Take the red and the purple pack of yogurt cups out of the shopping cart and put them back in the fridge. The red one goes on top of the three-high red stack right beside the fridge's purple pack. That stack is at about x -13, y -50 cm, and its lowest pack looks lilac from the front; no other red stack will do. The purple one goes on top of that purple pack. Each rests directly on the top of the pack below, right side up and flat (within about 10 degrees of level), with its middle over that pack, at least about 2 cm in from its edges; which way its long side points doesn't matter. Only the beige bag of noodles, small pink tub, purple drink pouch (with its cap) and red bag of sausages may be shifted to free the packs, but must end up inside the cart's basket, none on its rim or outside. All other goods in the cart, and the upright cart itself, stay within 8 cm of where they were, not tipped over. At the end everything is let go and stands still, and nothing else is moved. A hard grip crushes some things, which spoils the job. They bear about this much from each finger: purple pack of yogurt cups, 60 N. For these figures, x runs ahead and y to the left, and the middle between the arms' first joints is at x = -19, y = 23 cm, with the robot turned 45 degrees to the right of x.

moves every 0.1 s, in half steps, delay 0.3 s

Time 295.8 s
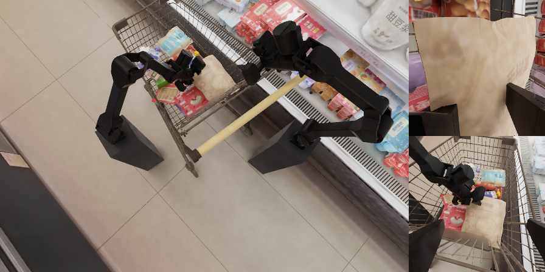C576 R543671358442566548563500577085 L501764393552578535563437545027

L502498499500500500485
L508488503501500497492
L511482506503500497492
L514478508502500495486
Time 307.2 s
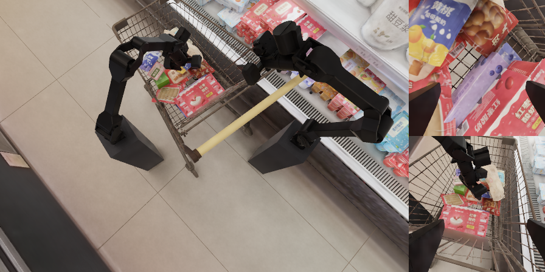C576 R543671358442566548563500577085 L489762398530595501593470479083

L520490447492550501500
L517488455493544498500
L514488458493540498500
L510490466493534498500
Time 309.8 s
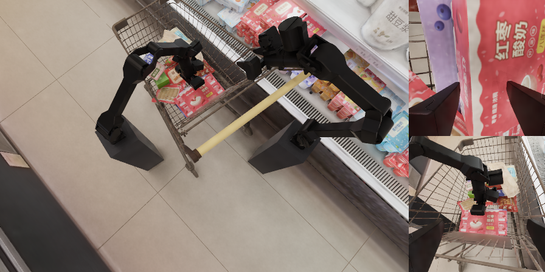C576 R541667356435564541568525569085 L495769379520593470557464426045

R497482493478510521500 L514506480
R496480489473512524500 L516506475
R498480488473512524500 L516506475
R496480489473514525500 L516504475
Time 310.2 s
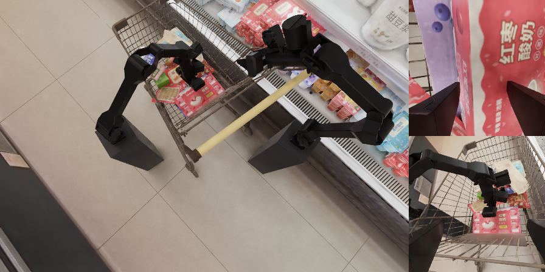C576 R541664355430561538569541560085 L496771378521593470556464426045

R496478489473514525500 L513504473
R496480491473514524500 L509494479
R498478488473512525500 L507482484
R498482488473512525500 L509474484
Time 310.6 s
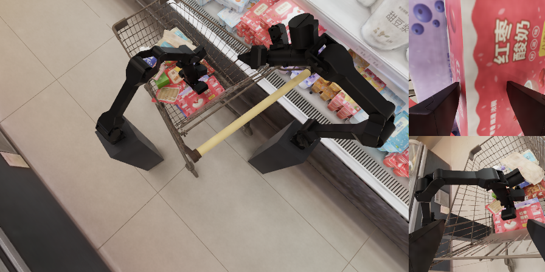C576 R540660353424555535565562543085 L499772374520594471556465425046

R496480491475512523500 L509470484
R498486494484508515500 L506482489
R498488494484508515500 L506480489
R496486491481508518500 L509474486
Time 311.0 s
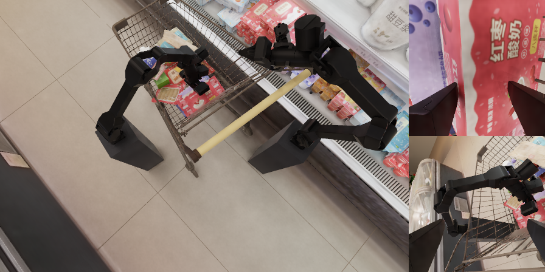C576 R539656351419548533556579524085 L500769372520594472557466425047

R499488492482508515500 L508476488
R499486492484508515500 L509478486
R497484493481508518500 L512474482
R498486494482508515500 L513478484
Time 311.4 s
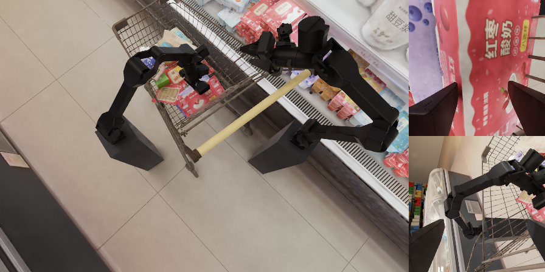C576 R538654349416543533548587510085 L501765371519594472557466425048

R498486494482508515500 L514478482
R499484492481510518500 L514476480
R500488494482508515500 L514478480
R498486494482508515500 L515482477
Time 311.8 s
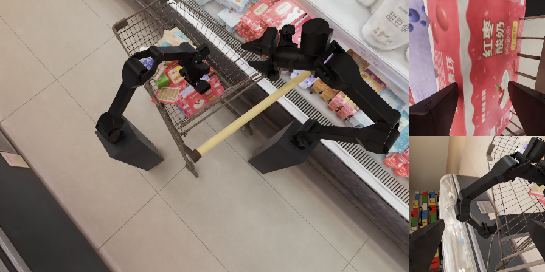C576 R538651348413538533539592498085 L501761370519594473558467425048

R497486493481510518500 L516480475
R497486493483508517500 L517482476
R501490497487506511500 L514490480
R499492498492504507500 L511496483
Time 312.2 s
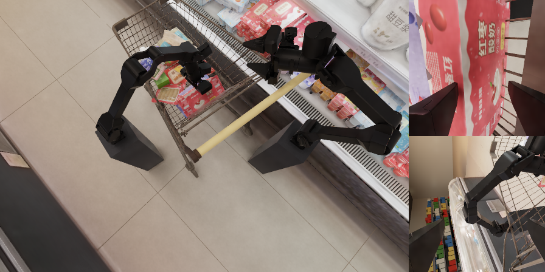C576 R537648347412532534528595484085 L503757368519594473558467425048

R499492496490504508500 L510496481
R499492496491504510500 L512496480
R501492497491506510500 L510496481
R500494496492504507500 L511496483
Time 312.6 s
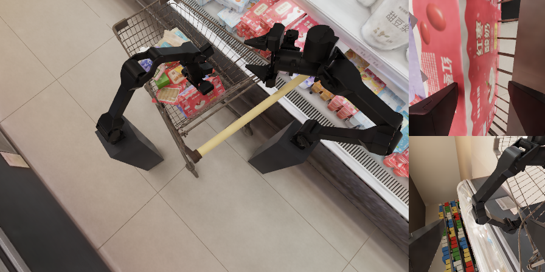C576 R537647346411528535520595475085 L505754366519594473558467425048

R499496498495502504500 L506500487
L505500490
L505502492
L505502492
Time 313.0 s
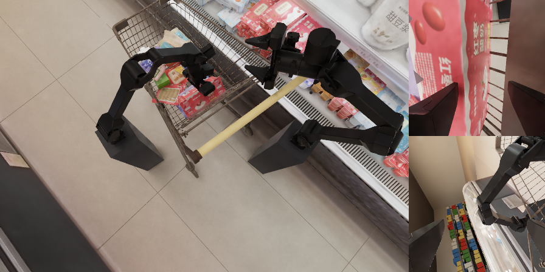C576 R537645345411525537514594469085 L506753364519594473557466425048

L502502493
L503502492
L503502490
L503502492
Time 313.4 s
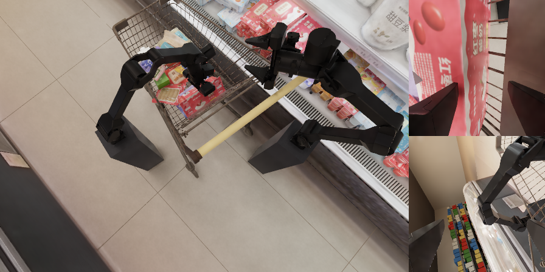C576 R537645345411525537513594469085 L506753364520594472557466425048

L502502493
L503502492
L502502493
L503502492
L502502493
L508502486
L511504479
L514502475
L515504473
L511506479
L504506488
L493502503498502501508
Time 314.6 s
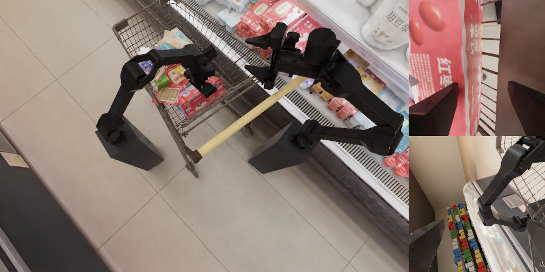C576 R537645345411525537513594469085 L508752362520594473557466425047

L485496512498500501508
L486496514498500501506
L489498515501500502531
L491500516503502501531
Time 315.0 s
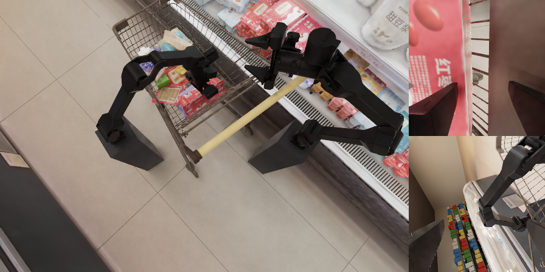C576 R537645345411525537513594469085 L509752360521593471556464425052

L489504515503500501519
L489504515503500501500
L490504513503500503500
L492502512
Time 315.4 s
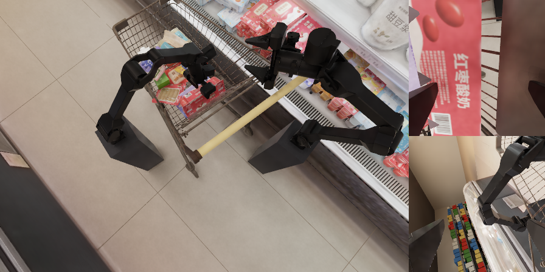C576 R537645345411525537513594469085 L506752363519594471557465425088

L494502511
L493502509503500501500
L495502508
L495504508
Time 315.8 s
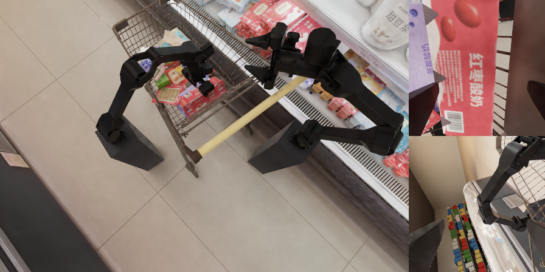C576 R537645345411525537513594469085 L504753366518594473557467425086

L495502508
L494502507
L494502507503500501500
L496502506
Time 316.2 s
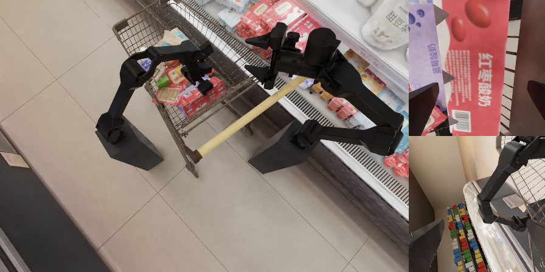C576 R537645345411525537513594469085 L503754368518595474557468424086

L495502508
L494502507501500502500
L495502508
L496502506
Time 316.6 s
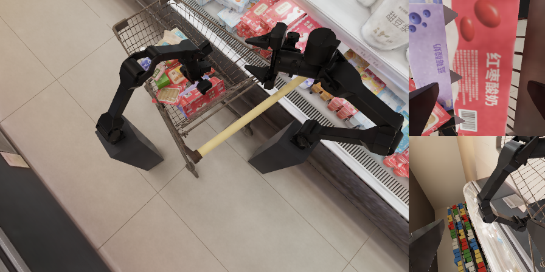C576 R537645345411525537513594469085 L502754369517595475558469424086

L496500506
L497500503
hold
hold
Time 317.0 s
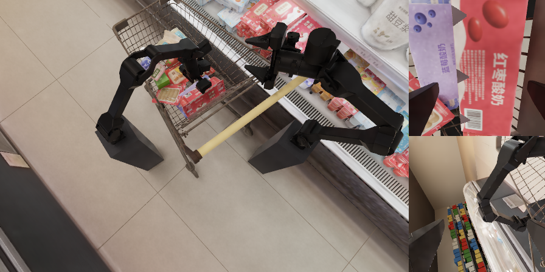C576 R537645345411525537513594469085 L501754371517595475558470424086

hold
L505512496
L512522491497502499500
L515524490497500497500
L515524490494500496500
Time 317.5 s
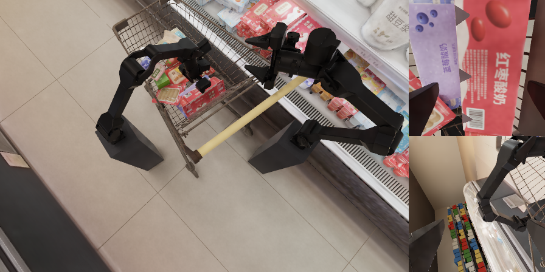C576 R537645345411525537513594469085 L501754371517595475558470424086

L513522490494500496500
L509514495
L507516495499500498494
L509522495502500499494
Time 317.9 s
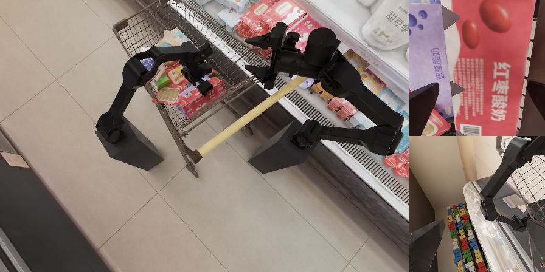C576 R537645345411525537513594469085 L504759369518594472557467425086

L507528491
L507528491
L508528493
L505526492
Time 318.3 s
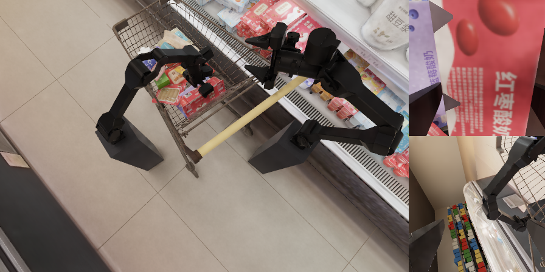C576 R537645345411525537513594469085 L505763368519594472556466425079

L503512497498500501491
L499504498498500501491
L501500502500500500489
L500500500500500500491
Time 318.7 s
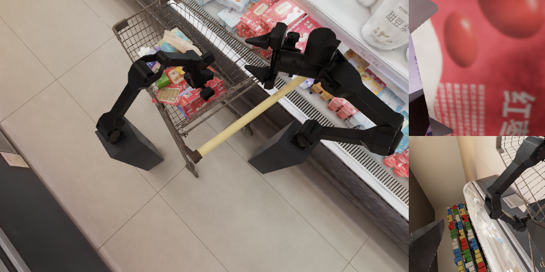C576 R537645345411525537513594469085 L506768366519594472556466424076

hold
hold
hold
L500500500500500500491
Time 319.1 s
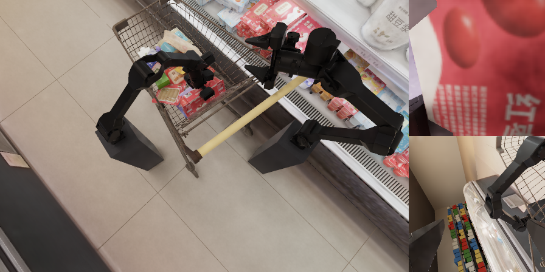C576 R537645345411525537513594469085 L506769366518594471557466425064

L500500500500500500491
L500500500500500500491
L500498500500500500482
L500498500500500500491
L502498499499500498482
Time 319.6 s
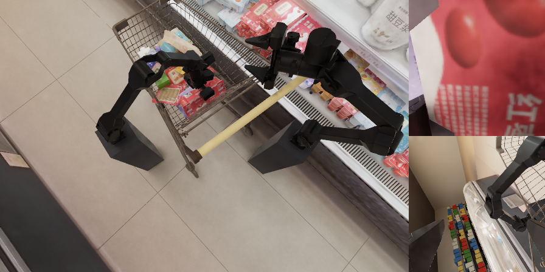C576 R537645345411525537513594469085 L506769366518594471557466425062

L500498500500500500491
L499500498500500500491
L499488503500500500491
L496476506
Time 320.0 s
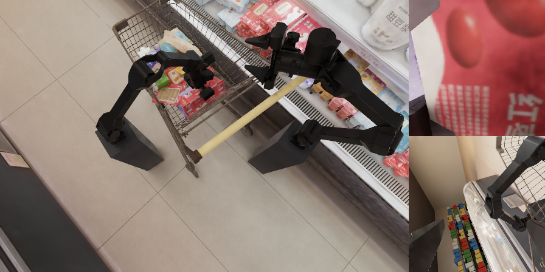C576 R537645345411525537513594469085 L506769366518594472557466425060

L497468510
L495466510
L497466510
L497468508
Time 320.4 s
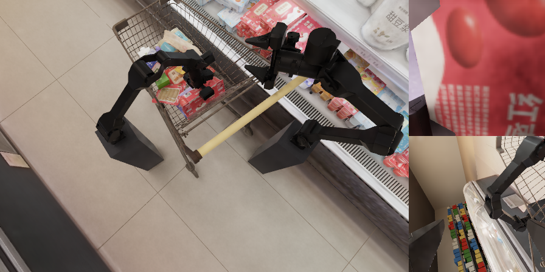C576 R537645345411525537513594469085 L505767366517594471557466425060

L495466510
L495466510
L495466510
L495466510
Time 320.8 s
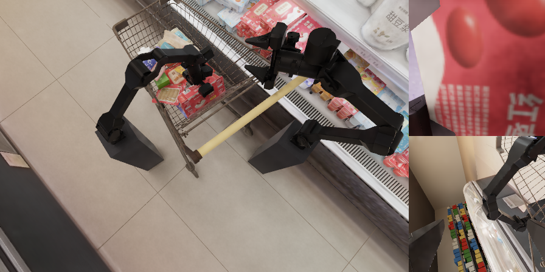C576 R537645345411525537513594469085 L504761368517594471557466425060

L495468508
L495468508
L495466510
L497470508
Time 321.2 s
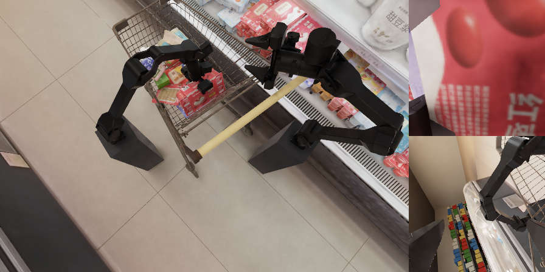C576 R537645345411525537513594469085 L503756369518594471557466425060

L498482505
L501492504
L501496504
L501494504
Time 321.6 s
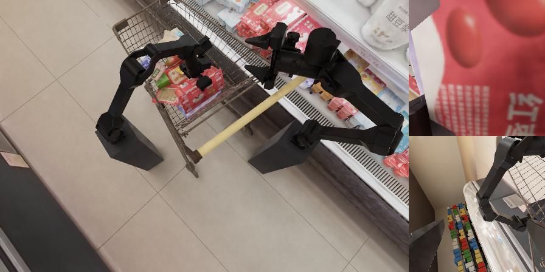C576 R537645345411525537513594469085 L502751370517594471557466425060

L501494502
L503494501
hold
hold
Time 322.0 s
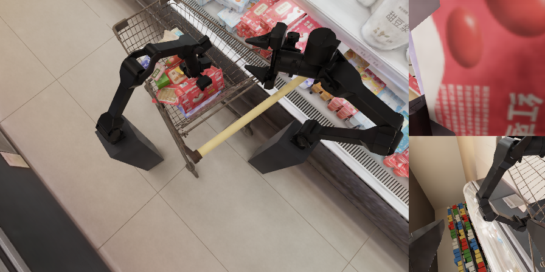C576 R537645345411525537513594469085 L502750371518594471557466425060

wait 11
L499498503502494499490
L496488512504484499490
L495478521507468497490
L491468531510454498490
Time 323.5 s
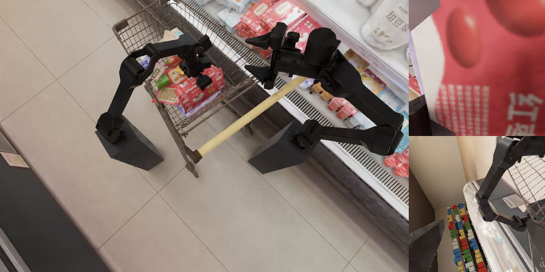C576 R537645345411525537513594469085 L502750371518594471557466425060

L490460534511446496490
L486454536510444492490
L485456534509444490490
L486460529508448488490
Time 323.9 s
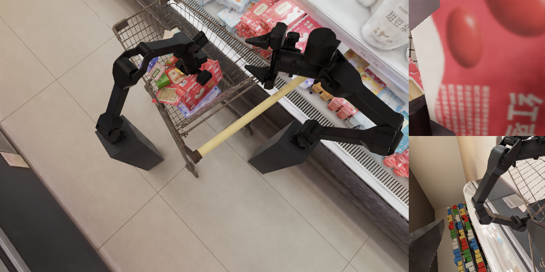C576 R537645345411525537513594469085 L501745375525595482573470439060

L488468524506460489490
L492480514504476494490
L498490505501490497490
hold
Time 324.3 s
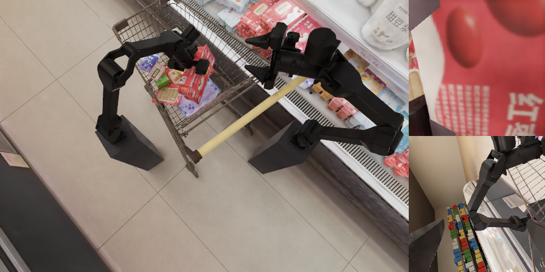C576 R537645345411525537513594469085 L498737382534594499589468467060

hold
hold
hold
hold
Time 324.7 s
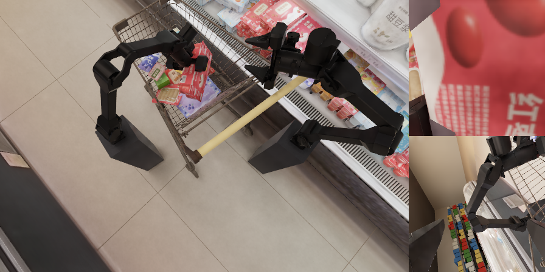C576 R537645345411525537513594469085 L497735383536593503590466474060

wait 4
L503496501499498498490
L508488503502494495490
L513476506504488488490
L521462505505482481490
L526450505504476477490
L529438504504474471490
L531426503503472464490
L532416500501470459490
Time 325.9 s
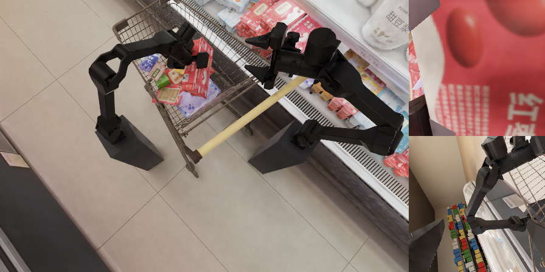C576 R537645345411525537513594469085 L500729384543590509589459482060

L531406497499470453490
L526398490496472450490
L521392483492474447490
L515388479492476445490
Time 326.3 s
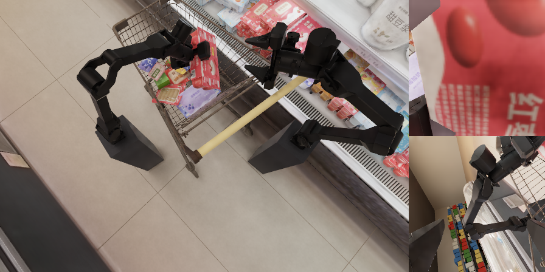C576 R537645345411525537513594469085 L506715384561576522578438498060

L511386472489482444490
L503388469487486445490
L496390463487490445490
L491396461486494448490
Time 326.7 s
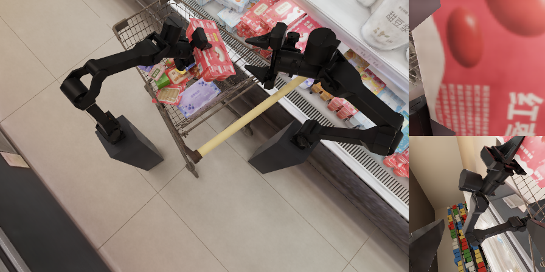C576 R537645345411525537513594469085 L511694381579552532550415515060

L487404462487498451490
L484416463488500458490
L482430466488502464490
L484442470490504469490
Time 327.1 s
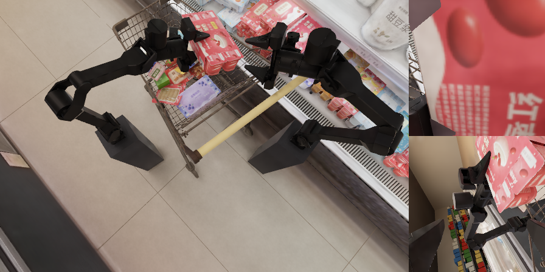C576 R537645345411525537513594469085 L511673374591524534515405526060

L489458477493504477490
L493474488497502486490
L497488497
hold
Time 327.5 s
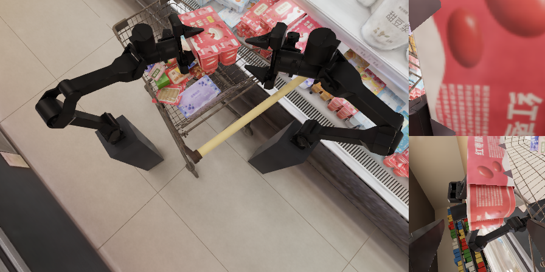C576 R537645345411525537513594469085 L508659368595504532493406534060

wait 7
R489500504
R481504512
R474504515499502498500
R474506515
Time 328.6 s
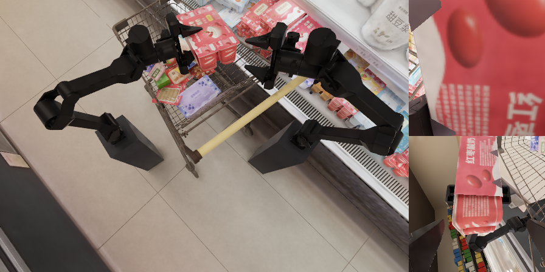C576 R537645345411525537513594469085 L508657366595501532489407534060

R474504515
R475506514
R477504513500502500500
R485504510
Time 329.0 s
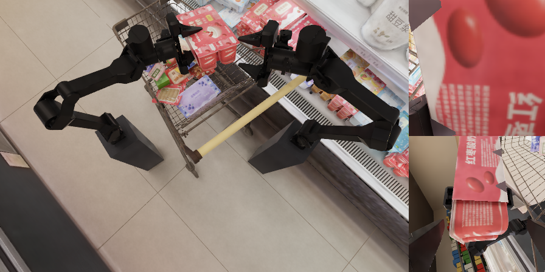C576 R532646348411526538514594469085 L508657366595501532489407534060

R486504508500502500494
R484506508499502498494
R484506508
R486504508
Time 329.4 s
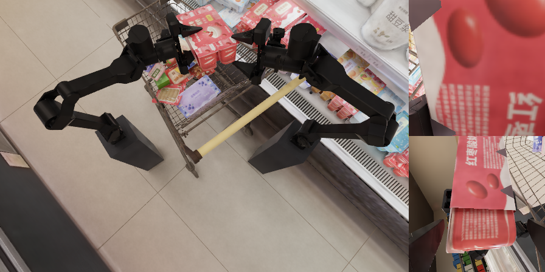C576 R528647350411526538514594469085 L508657366595501532489407534060

R487504505
R488504507
R490504506
R491502505
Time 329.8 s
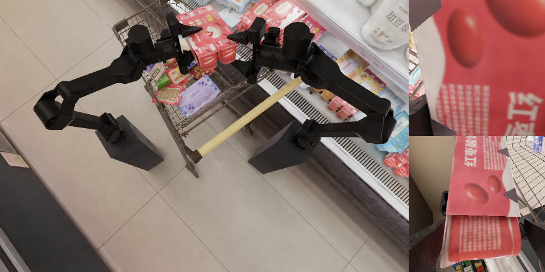C576 R525648351412527538515594468078 L508657366595501532489407534060

R491504505
R491504504
R491504504
R491504504
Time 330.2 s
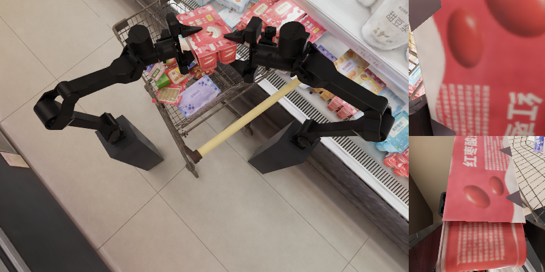C576 R523648352412527538515594468078 L508657366595501532489407534060

R491502505
R491502505
R493502505
R493504503
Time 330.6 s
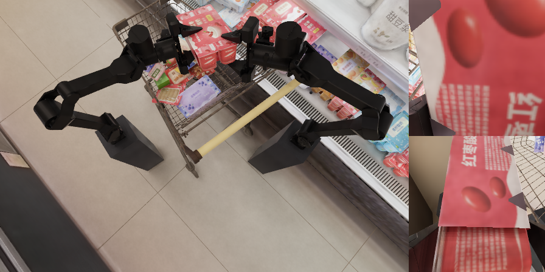C576 R521649353412527538515594468078 L508657366595501532489407534060

R491504505
R491502504
R494502502500500500490
R498502501500500500490
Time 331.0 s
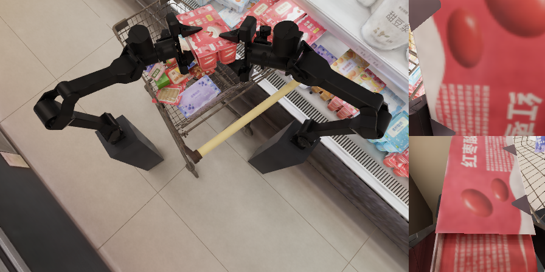C576 R519649354412527538515594468078 L508657366595501532489407534060

R501502502500500500484
R500504500500500500494
R500504500500500500494
hold
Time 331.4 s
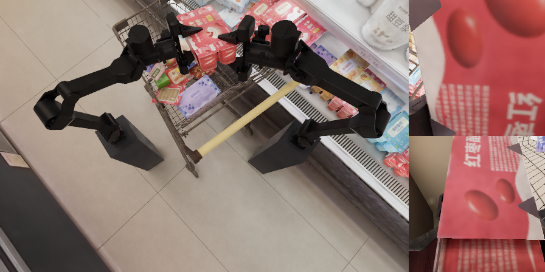C576 R518649354412526539514594469065 L508657366595501531489407534060

hold
hold
R500502500500500500490
hold
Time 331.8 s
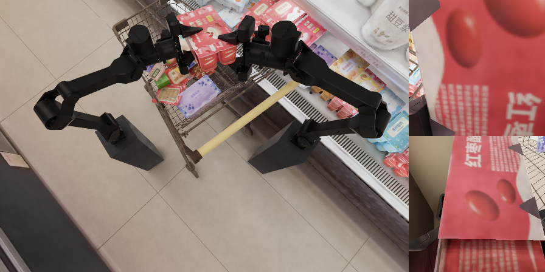C576 R518649354411526539514594469062 L508657366595501531490407534060

hold
R500500500500500500481
R500500500500500500490
R500500500500500500481
R500500500500500500490
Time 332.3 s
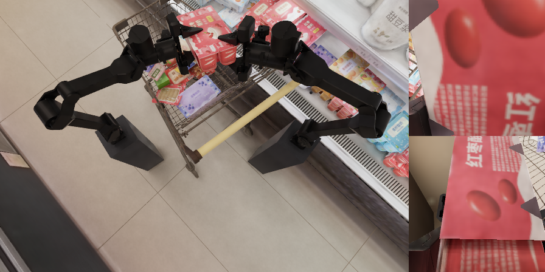C576 R518650354411526539514594469060 L508658366595501531490407534059

R500500500500500500490
R500500500500500500490
hold
hold
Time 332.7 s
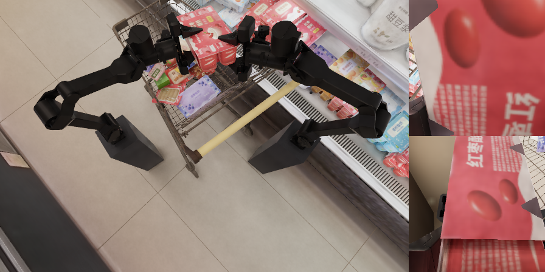C576 R518649354411526539514594469059 L508658366595501531490407534059

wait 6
R500488500 L500508500499500503528
R502476499501500502490 L503518501499500503528
R502482499 L490514495499498503519
R502484499 L480520493
R502482499504500505490 L475518490
